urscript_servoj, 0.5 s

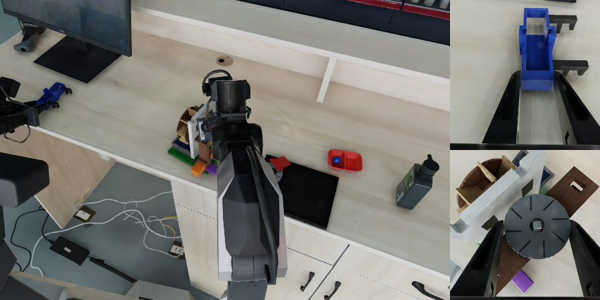R joints 16 99 -72 13 7 -5, 397 -212 127, 72 32 -62, 41 -91 -1, 56. L joints 0 113 -36 -53 -6 5, 455 325 21, 93 -10 -35, -11 -99 0, 29. Camera -140 -330 704, 62 11 -78, 20 -98 2
servoj([0.2817, 1.7284, -1.2497, 0.2300, 0.1139, -0.0830]) # right
rq_move(121) # right
servoj([0.0064, 1.9755, -0.6233, -0.9296, -0.1052, 0.0789]) # left
rq_move(185) # left

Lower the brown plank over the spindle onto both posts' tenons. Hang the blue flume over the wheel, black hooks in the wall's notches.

servoj([0.2818, 1.7271, -1.2232, 0.1939, 0.1066, -0.0821]) # right
rq_move(148) # right
rq_move(214) # left
